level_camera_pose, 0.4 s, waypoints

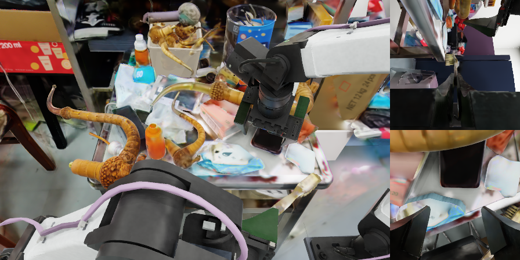R 171 478 424, 21 89 41, 91 -2 -42, 83. L 157 509 242, 33 2 94, 5 -100 0, 4. Camera 550, 1 74 67, 100 -2 0
R543619356521589541591498458083 L539627310533502594505400500004

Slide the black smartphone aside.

R545624358525587542588498453084 L540625309535500594500400500000
